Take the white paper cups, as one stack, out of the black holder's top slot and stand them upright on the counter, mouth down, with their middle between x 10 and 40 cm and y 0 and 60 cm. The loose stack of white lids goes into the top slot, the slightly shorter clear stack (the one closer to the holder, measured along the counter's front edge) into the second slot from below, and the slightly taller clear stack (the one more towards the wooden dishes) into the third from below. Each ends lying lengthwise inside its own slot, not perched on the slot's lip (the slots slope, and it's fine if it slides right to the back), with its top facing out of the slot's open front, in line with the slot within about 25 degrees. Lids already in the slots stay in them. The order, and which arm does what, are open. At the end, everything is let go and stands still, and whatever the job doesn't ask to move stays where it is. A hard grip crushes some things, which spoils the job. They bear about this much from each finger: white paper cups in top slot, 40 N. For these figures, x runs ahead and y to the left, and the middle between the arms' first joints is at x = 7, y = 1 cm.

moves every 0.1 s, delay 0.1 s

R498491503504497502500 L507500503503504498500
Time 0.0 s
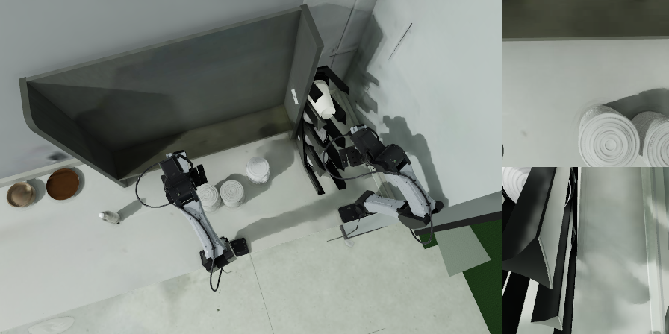C574 R592806352488589545595498530098 L440807329488588545596499528098

R496482507508494503500 L514500505506508497500
R494470511514489505500 L524499508510513495500
R493458513519486506500 L532494508513518493500
R494452511521483505500 L538491507516521493500
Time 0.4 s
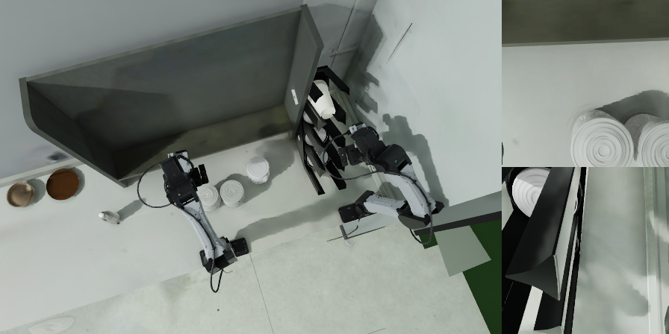C574 R590803355483585550593498536098 L442808331493586550597494523098

R495452509522482503500 L541491508517523492500
R496455507521481499500 L543491506517524492500
R496458505521480496500 L543490505517524492500
R496461504521480494500 L544488503517525493500
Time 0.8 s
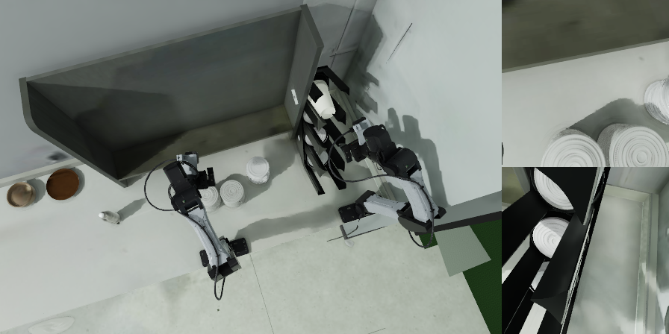C574 R588791358471573562586491550098 L452807333509577563599486503098

R496464503520480492500 L544487501518525493500
R496468502519480490500 L543487498519525494500
R495470502519480489500 L543487495519524494500
R494475502518480487500 L543486493518524494500
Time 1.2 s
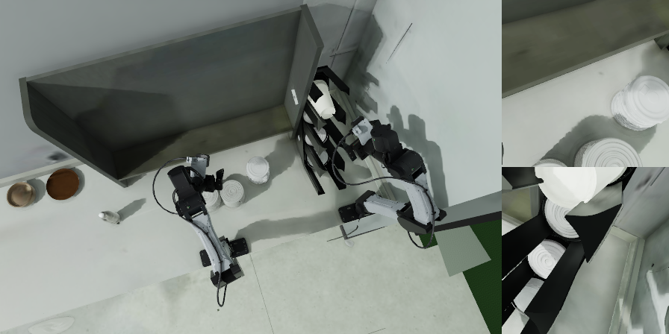C574 R586783360465564568573474563098 L462805334528565571596482479098

R493477501517480486500 L542485491518524494500
R493480501517480485500 L540486489519525494500
R492481501517480485500 L540486487519525494500
R491484500516480485500 L539486484520525494500
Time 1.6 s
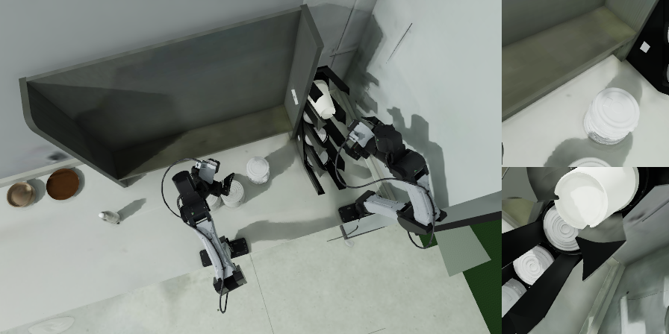C574 R585778361461559570555454570098 L473803332545551573589483457098

R490485500515480484500 L539485481520524495500
R489486501515480484500 L537486478520524495500
R488487500514481485500 L534487478519523495500
R491487499511485490500 L526489482514518496500
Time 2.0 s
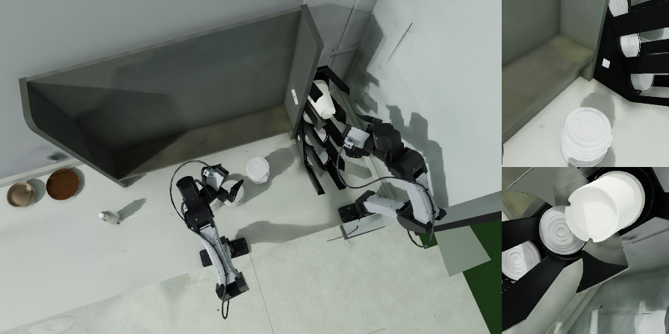C574 R582778362459559570532438572098 L482800328562535570577489437098

R491487499512485490500 L523491484512516496500
R491487499512485490500 L520491485512514497500
R492488498510487491500 L517493486510512497500
R492487499511486490500 L512494489507509498500
